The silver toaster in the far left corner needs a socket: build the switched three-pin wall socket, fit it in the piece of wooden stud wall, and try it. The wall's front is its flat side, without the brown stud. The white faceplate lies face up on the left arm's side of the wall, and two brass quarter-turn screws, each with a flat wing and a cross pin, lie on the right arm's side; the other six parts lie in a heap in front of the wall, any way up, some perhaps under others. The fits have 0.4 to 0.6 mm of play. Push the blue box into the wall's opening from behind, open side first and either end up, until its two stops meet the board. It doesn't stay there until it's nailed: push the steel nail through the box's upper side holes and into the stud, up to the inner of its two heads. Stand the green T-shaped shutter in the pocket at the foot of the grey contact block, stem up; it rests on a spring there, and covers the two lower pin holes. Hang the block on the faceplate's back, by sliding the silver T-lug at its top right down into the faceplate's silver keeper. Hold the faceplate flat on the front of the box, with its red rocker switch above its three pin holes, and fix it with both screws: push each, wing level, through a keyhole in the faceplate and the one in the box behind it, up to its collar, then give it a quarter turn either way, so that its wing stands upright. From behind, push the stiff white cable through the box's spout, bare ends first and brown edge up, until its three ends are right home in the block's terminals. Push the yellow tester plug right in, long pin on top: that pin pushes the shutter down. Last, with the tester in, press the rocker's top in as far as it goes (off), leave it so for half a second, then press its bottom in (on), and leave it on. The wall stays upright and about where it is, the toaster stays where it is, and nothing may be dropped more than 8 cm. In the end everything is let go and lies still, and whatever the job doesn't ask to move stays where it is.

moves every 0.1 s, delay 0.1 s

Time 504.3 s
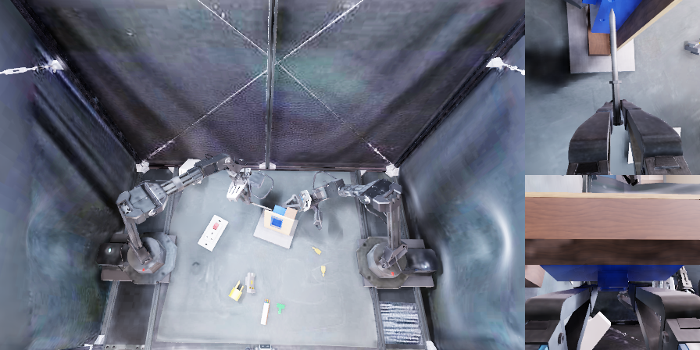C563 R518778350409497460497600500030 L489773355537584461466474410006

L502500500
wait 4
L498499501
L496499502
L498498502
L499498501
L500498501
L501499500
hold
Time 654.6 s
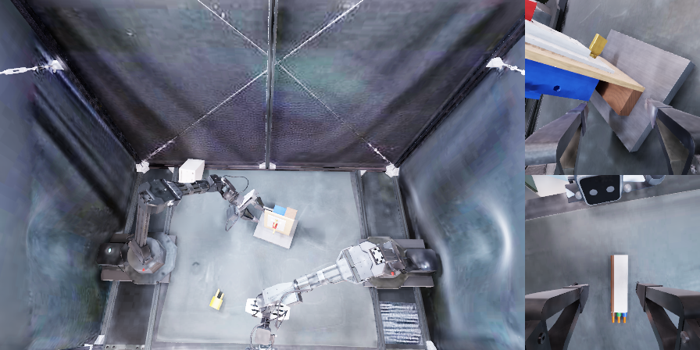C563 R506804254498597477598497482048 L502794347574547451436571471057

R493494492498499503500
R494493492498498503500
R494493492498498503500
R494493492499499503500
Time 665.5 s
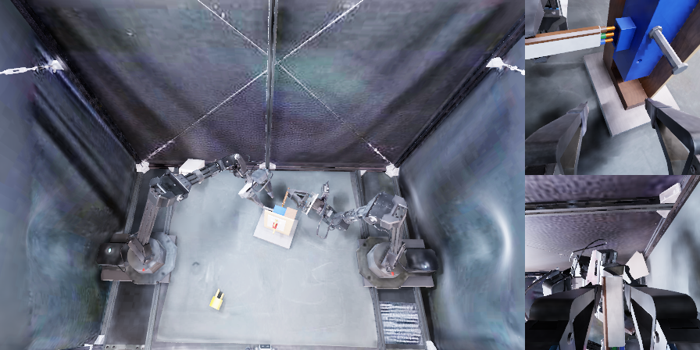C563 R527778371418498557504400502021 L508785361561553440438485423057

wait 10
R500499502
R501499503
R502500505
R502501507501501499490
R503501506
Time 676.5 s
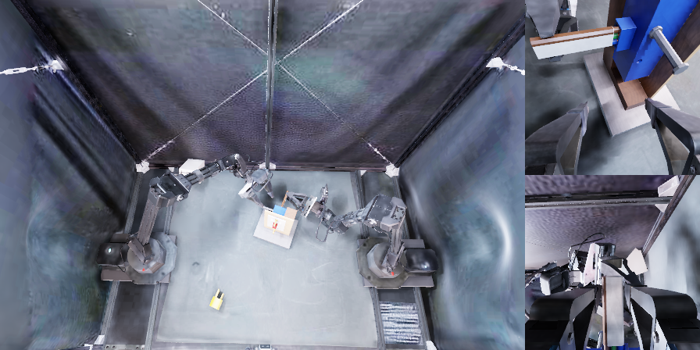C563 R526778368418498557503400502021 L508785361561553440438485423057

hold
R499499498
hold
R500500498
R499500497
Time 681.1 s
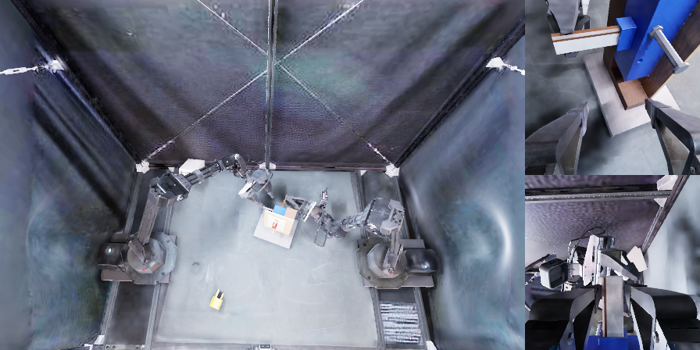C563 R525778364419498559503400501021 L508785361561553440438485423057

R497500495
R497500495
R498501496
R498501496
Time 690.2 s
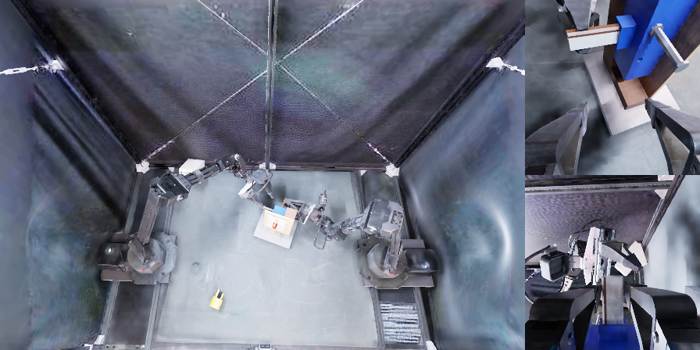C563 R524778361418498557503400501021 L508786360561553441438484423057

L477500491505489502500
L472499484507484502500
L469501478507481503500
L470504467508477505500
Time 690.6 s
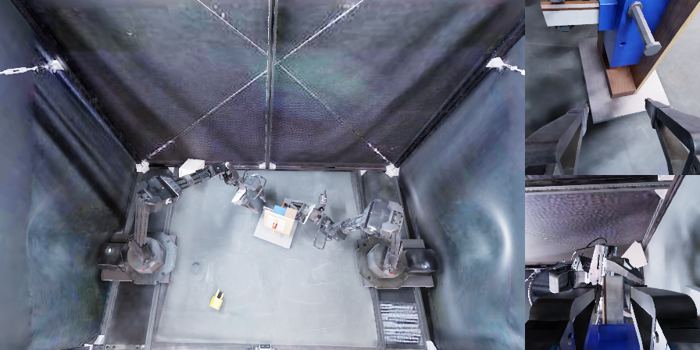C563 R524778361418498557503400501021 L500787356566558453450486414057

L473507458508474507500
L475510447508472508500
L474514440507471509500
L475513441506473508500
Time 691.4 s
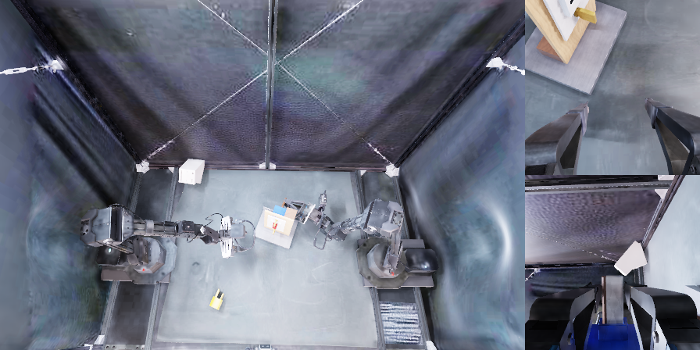C563 R524778361418498557503400501021 L486791320570571506511498401057

L479508458504481501500
L477507458504481500500
L475508458505481500500
L473508454507480499500
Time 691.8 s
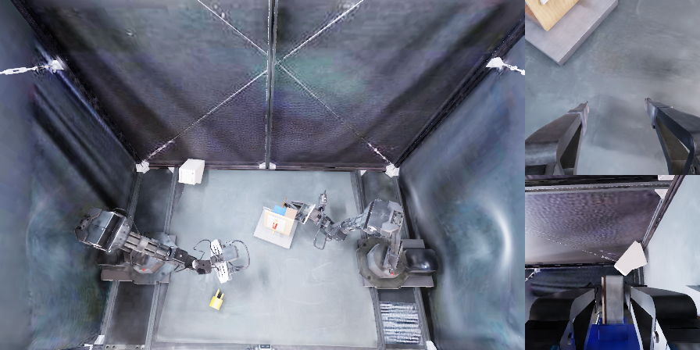C563 R524778361418498557503400501021 L479792303567570525535499406057

L474505450508478497500
L471503444509474495500
L468502438509471493500
L469504443509472493500
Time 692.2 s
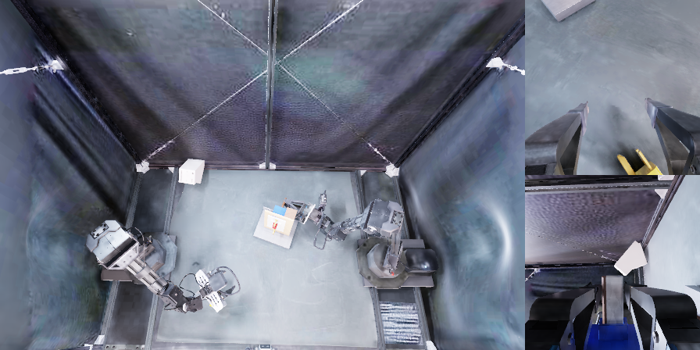C563 R524778361418498557503400501021 L469794283559565548561502421057

L473505451508475493500
L480506464506480494500
L484505472505484495500
L487506477505487496500
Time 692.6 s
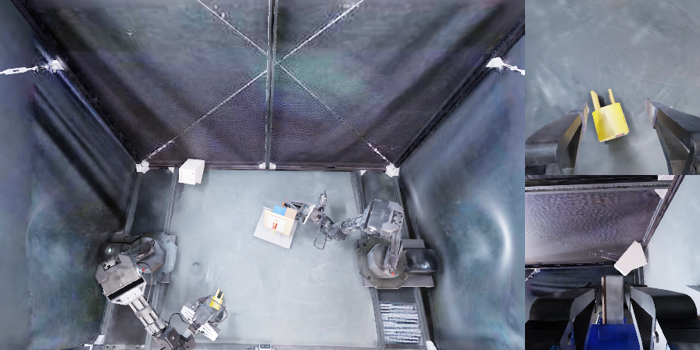C563 R524778361418498557503400501021 L460796266547558567581502442057

L488506479505489496500
L487508479505489496500
L486508479505489496500
L492511491504491497500
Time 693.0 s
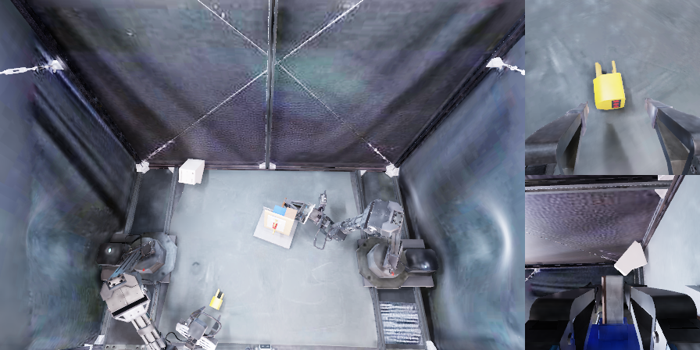C563 R524778361418498557503400501021 L455798257538554575589500455057

L499514504503494498500
L504511511503497498500
L507508514503498498500
L507505513503499499500
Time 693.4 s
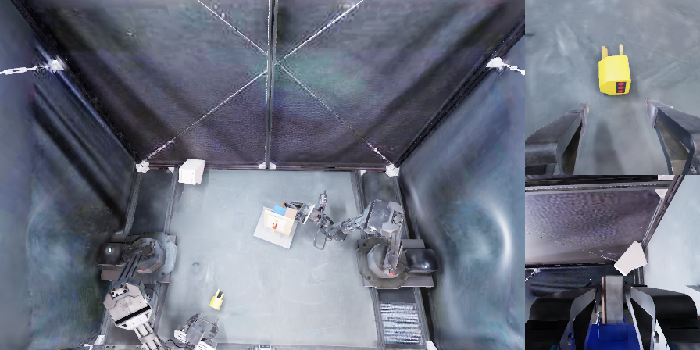C563 R524778361418498557503400501021 L453802256534553578592499460057

L506502511503499499500
L504500509503500499500
L504500508503500499500
L504500508503500499500
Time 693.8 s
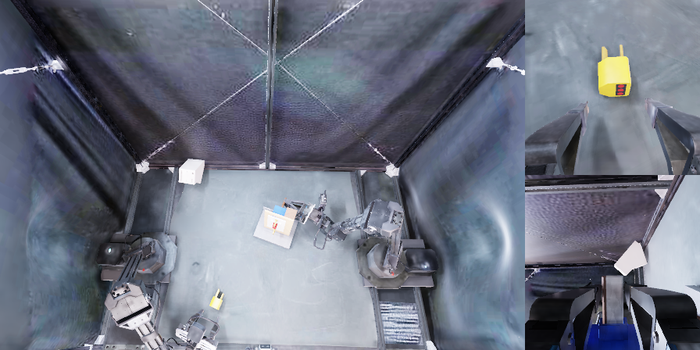C563 R524778361418498557503400501021 L453803257534553578592499461057

L504500507503500499500
L503500506
L501500504
L501500503
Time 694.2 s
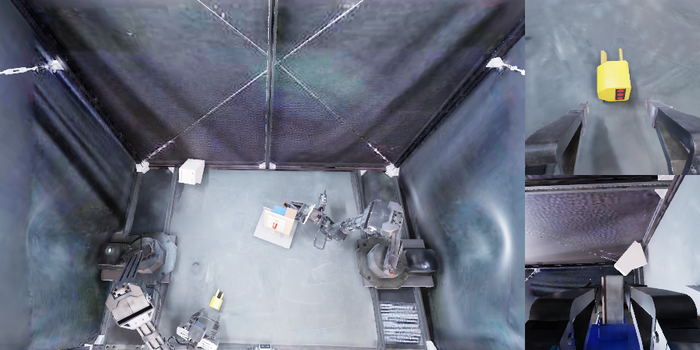C563 R524778361418498557503400501021 L454803258534551579592499461057

hold
hold
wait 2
L501501503
L502503506
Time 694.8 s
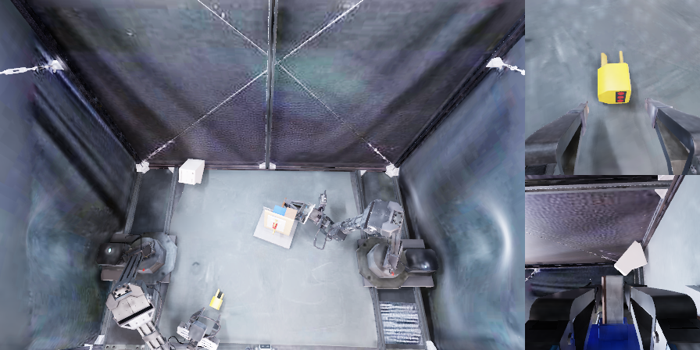C563 R524778361418498557503400501021 L454803259534551579592499461057

L504507511
L506510516501500500500
L507509515
L506509513
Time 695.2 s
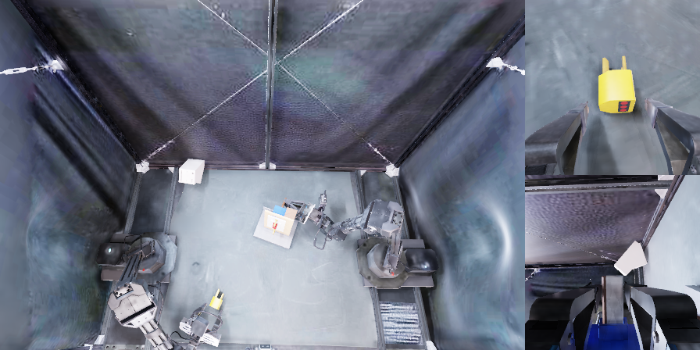C563 R524778361418498557503400501021 L456806263534550580592500461057

L504507508
L503505506
L502503503
L501501501
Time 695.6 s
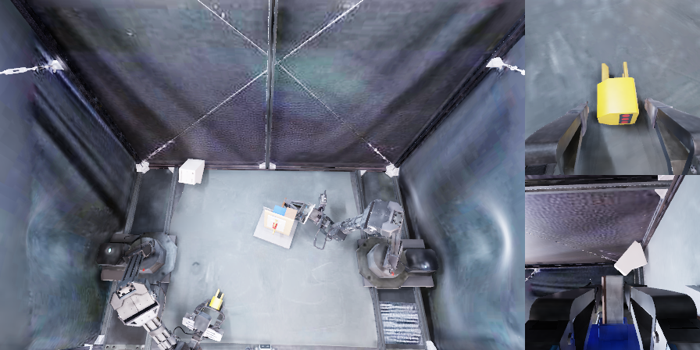C563 R524778361418498557503400501021 L457807266534549580592500461057

hold
hold
L499501500500501500460
L499501500500501500460
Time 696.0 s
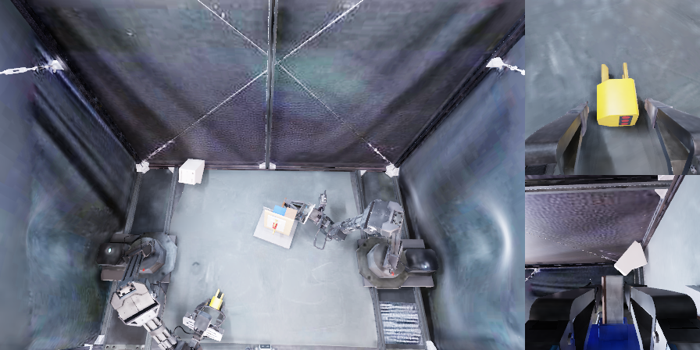C563 R524778361418498557503400501021 L457808266534549580592500461051

L500501499500501500460
L499501499500500500463
L500500499499500500463
L500500499499500500463
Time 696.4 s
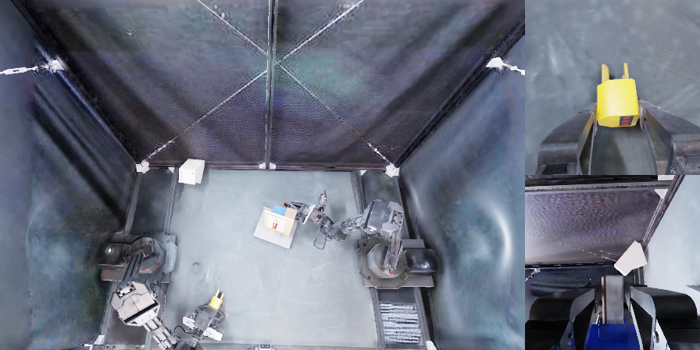C563 R524778361418498557503400501021 L457808266534549580592500461036

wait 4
L500497499
L499494500
L500481500
L500469500
L514458512507500512490
L528455525515499523490
L547462540520496534490
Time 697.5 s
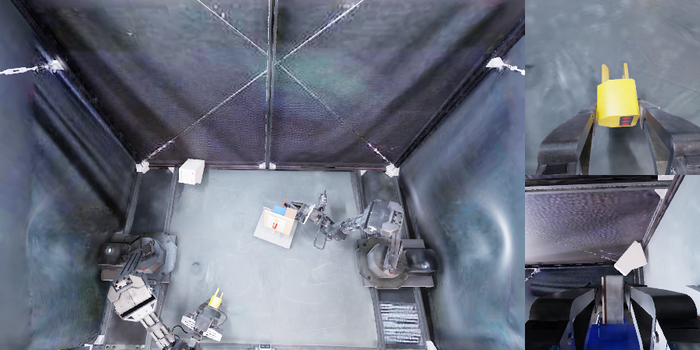C563 R524778361418498557503400501021 L458801267533549580591506459036

L558470550522494541490
L562478555523494545490
L563480556522494546490
L562479555521495546490
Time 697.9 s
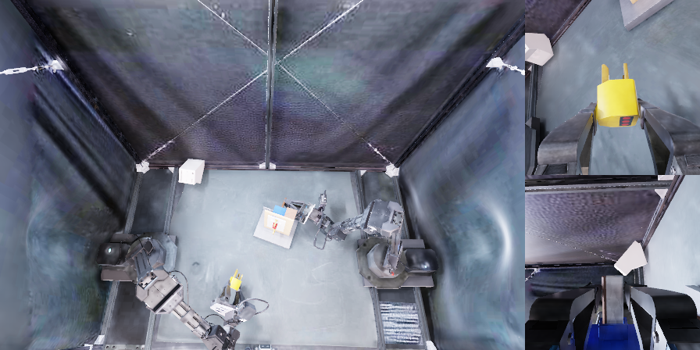C563 R524778361418498557503400501021 L478790285504535594569567472036

L561479555520495545490
L558479554518496542490
L556479554517496540490
L542483547511497524490
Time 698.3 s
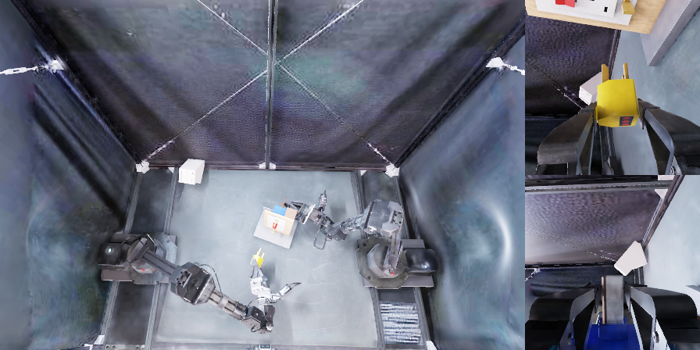C563 R524778361418498557503400501021 L498786304487510599515599492036

L528487539507498508490
L516489524503499500490
L510491514
L506491506501501497490
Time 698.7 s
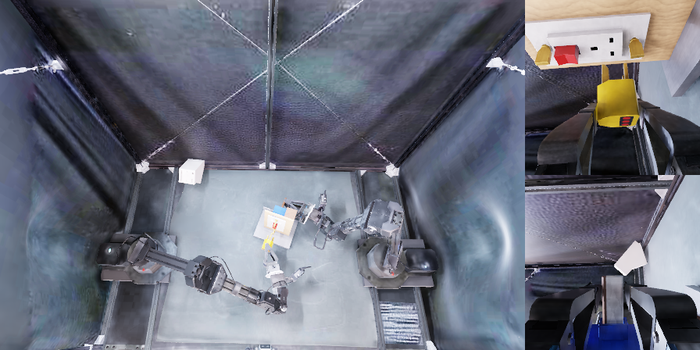C563 R524778361418498557503400501021 L507785317483500599497600499036

L504492502501501497490
L503492502501500497490
L502492503501499497490
L502491502501500497490
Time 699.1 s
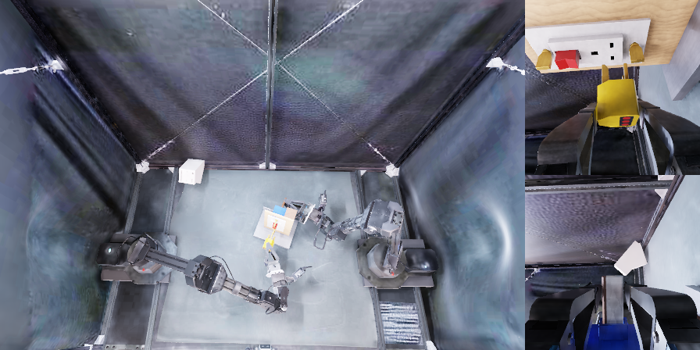C563 R524778361418498557503400501021 L508785317485500599497600499036

L502491502501500497490
L502493502
L501494501
L501494501
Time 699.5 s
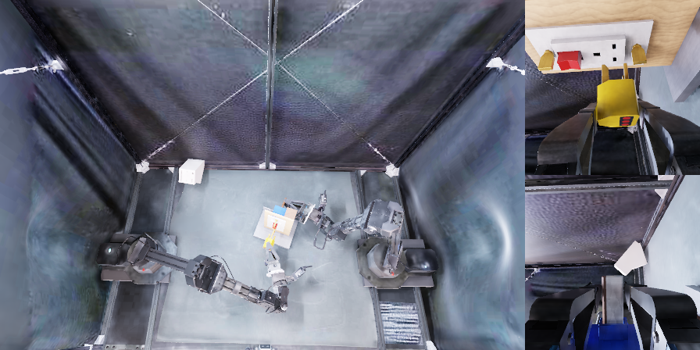C563 R524778361418498557503400501021 L508784318485499599498600500036

L501495500
L501496499
L500496500
L500497499
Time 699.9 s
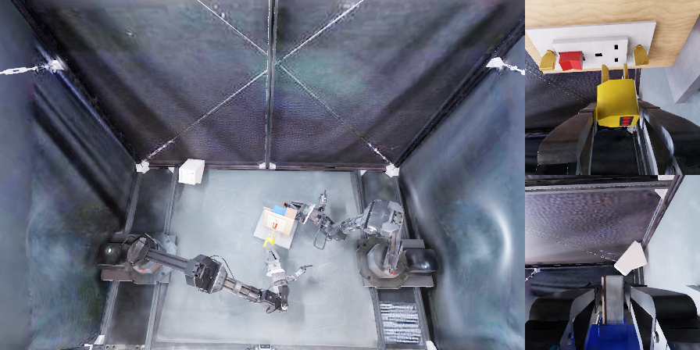C563 R524778361418498557503400501021 L508783318484499599499600500036

L500498500
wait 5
L500500501
L501499503500499500490
L502498505
L503497507501498500490
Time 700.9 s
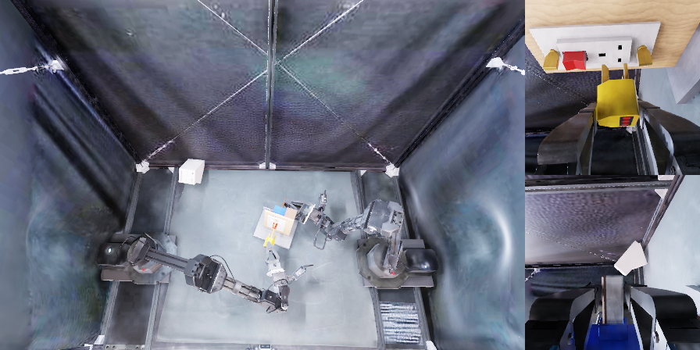C563 R524778361418498557503400501021 L508782318484500599500600500036

L503498507
L503500507
L502503505
L502504504
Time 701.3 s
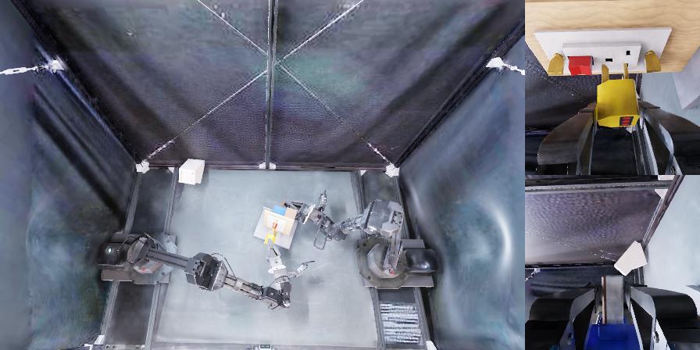C563 R524778361418498557503400501021 L509781321482499598501600501036

L501504502
L501505501
L501504501
L501504501
L501504500
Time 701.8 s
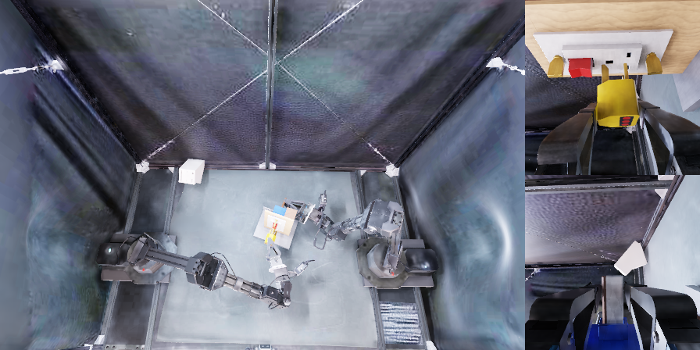C563 R524778361418498557503400501021 L509780321482499598501600501036

L501505501
L500504500
L500505500
L500504500
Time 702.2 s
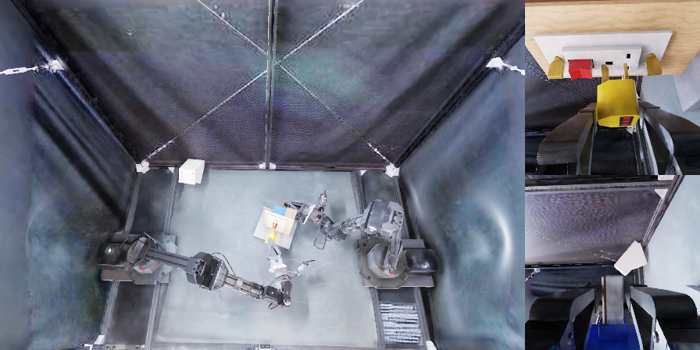C563 R524778361418498557503400501021 L509781321483499598501600501036

L500503500
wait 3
L499500499
L499500497
L498500495
L498501493
L499501496
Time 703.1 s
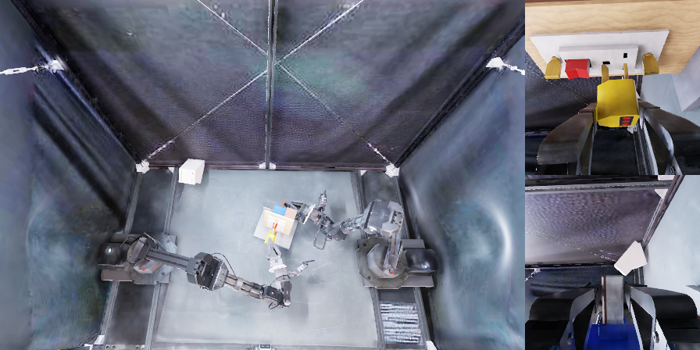C563 R524778361418498557503400501021 L509781321482499598500600501036

L500502500
L501501501
hold
hold
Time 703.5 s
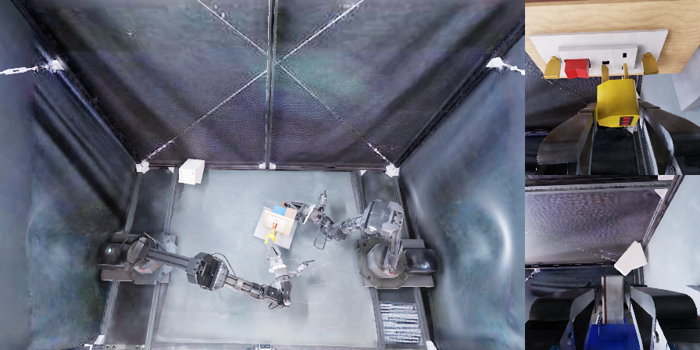C563 R524778361418498557503400501021 L509782321482499598500600501036

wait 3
L500500500
L501500501
L501500502
L501500503
L502500505
L502500506
L502500506
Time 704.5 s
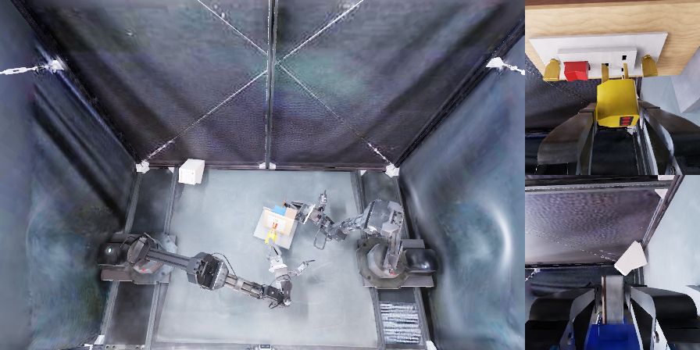C563 R524778361418498557503400501021 L510782322483499599500600501036

L502500506
L502499507
L502499508
L503499509
L504499511
L504499511
L503500511
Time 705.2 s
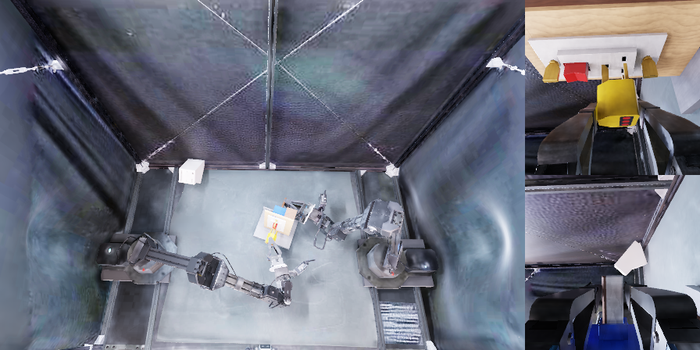C563 R524778361418498557503400501021 L510782322483499598500600501036

L503499511
L503499511
L503499511
L503499511
L503499511
L503499511
L503499511
L503499511
L503499511
L503499511
L503499511
L503499511
L503499511
L503499510
L503499509
L502499506
L501499503
L500499501
L499499497
L498500495
L497500492
L498500491
L498500492
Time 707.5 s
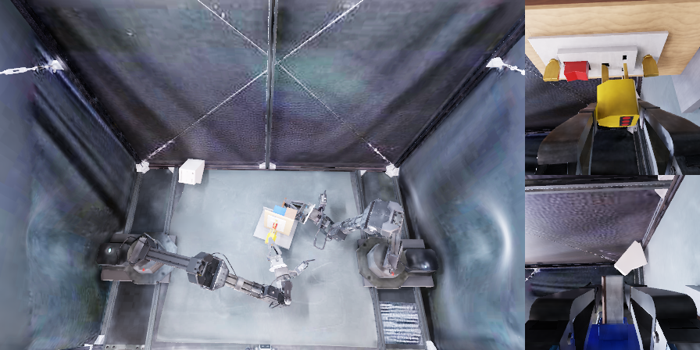C563 R524778361418498557503400501021 L510782322482499598500600501036

L499500493
L499500494
L499500495
L499500495
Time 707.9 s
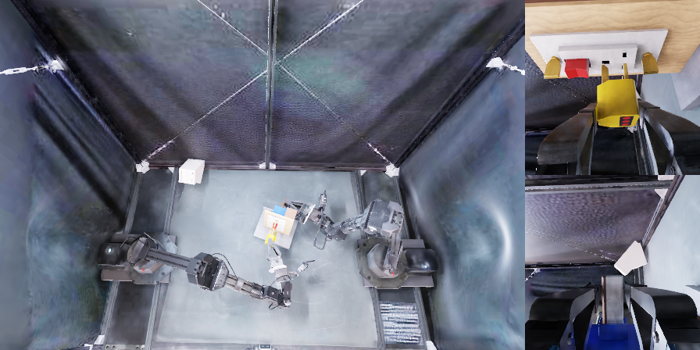C563 R524778361418498557503400501021 L509782321482499598500600501036

L500500495
L500500496
L500500498
hold
hold
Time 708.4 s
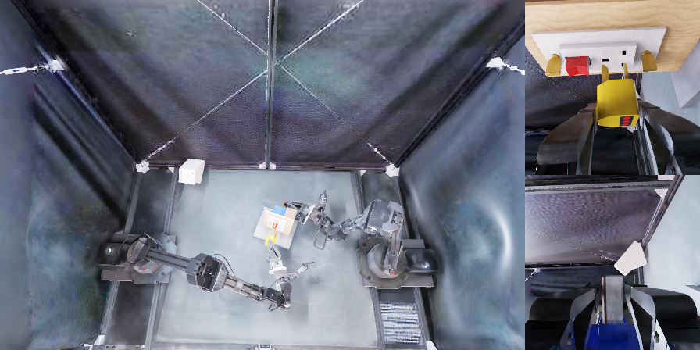C563 R524778361418498557503400501021 L509782320482499598500600501036

hold
L500500502
L500500503499500500490
L501500505
L502499506
L501498505
L501498505
L500498505
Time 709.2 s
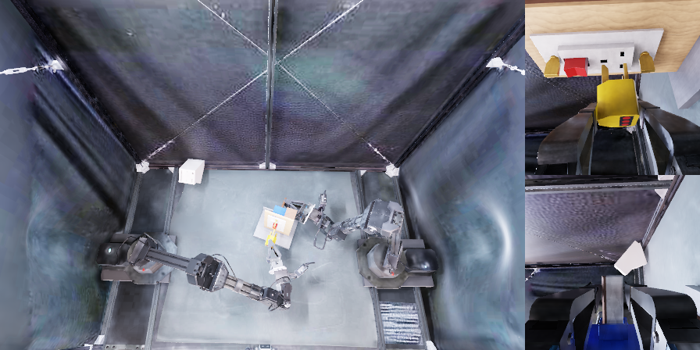C563 R524778361418498557503400501021 L510782320483500599500600500036

L500498505
L500497505
L500497505
L500498504
L500498504
L500497502
L500497501
L500497500
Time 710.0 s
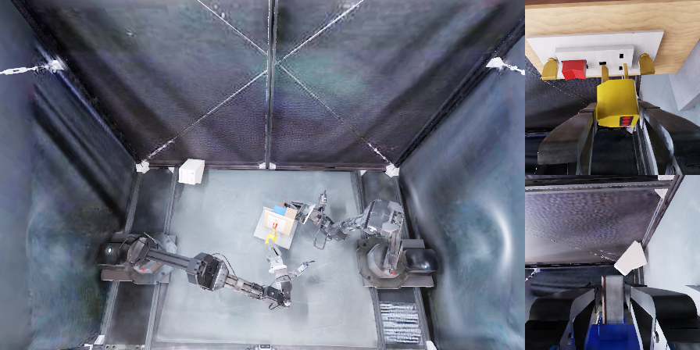C563 R524778361418498557503400501021 L510782321483500598499600500036

L500497500
L500497499
L500498499
hold
